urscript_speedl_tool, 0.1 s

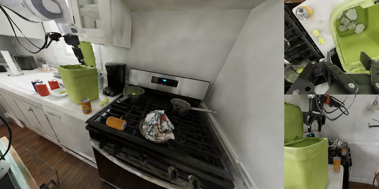R -427 110 648, 12 98 15, -69 -3 72, 67. Camera 438, 5 44 90, 99 -10 0

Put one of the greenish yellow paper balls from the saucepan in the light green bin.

speedl(in_tool([-0.149, -0.171, 0.085, -0.05, -0.12, 0.42]), a=5)
rq_move(63)
